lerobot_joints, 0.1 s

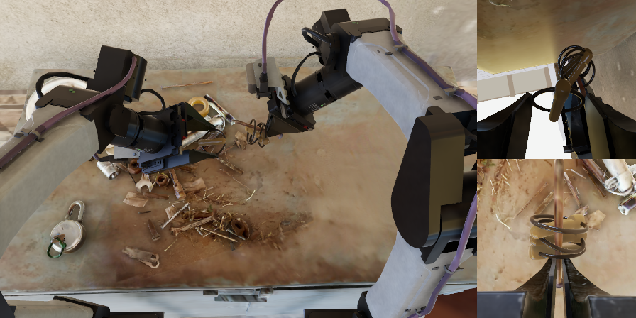R joints 9 110 87 -65 -49 -86, 347 -71 115, -9 75 -66, 99 11 -1, 5. L joints -13 87 61 -42 29 -109, 304 44 145, 21 -55 -81, 98 7 20, 48. Camera 6 -6 692, 44 -1 -90, -1 -100 0
{"right_j1.pos": 8.7, "right_j2.pos": 110.2, "right_j3.pos": 87.3, "right_j4.pos": -64.6, "right_j5.pos": -48.8, "right_j6.pos": -86.0, "right_grip.pos": 6, "left_j1.pos": -13.1, "left_j2.pos": 86.6, "left_j3.pos": 60.7, "left_j4.pos": -42.1, "left_j5.pos": 29.4, "left_j6.pos": -109.3, "left_grip.pos": 55}

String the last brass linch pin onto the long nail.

{"right_j1.pos": 8.7, "right_j2.pos": 110.2, "right_j3.pos": 87.3, "right_j4.pos": -64.6, "right_j5.pos": -48.8, "right_j6.pos": -86.0, "right_grip.pos": 0, "left_j1.pos": -14.9, "left_j2.pos": 85.6, "left_j3.pos": 63.2, "left_j4.pos": -39.5, "left_j5.pos": 31.7, "left_j6.pos": -111.8, "left_grip.pos": 35}
